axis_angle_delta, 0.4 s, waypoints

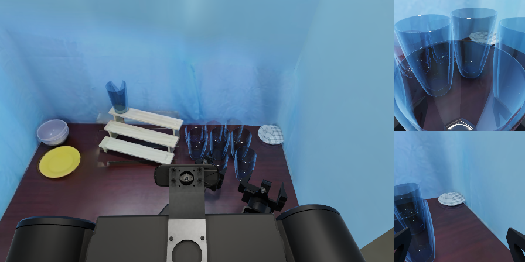R 329 -260 151, 89 -45 -5, -45 -89 0, 99. L 440 -113 74, 78 -58 -23, -59 -80 2, 69. Camera -114 -1 908, 66 -4 -75, -3 -100 2

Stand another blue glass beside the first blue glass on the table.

right position: 0.0 0.0 0.0; rotation: -0.96 -0.25 -0.13 0.1; gripper: 10.0
left position: 0.0 -0.6 0.0; rotation: 0.64 -0.18 -0.74 1.3; gripper: 9.5
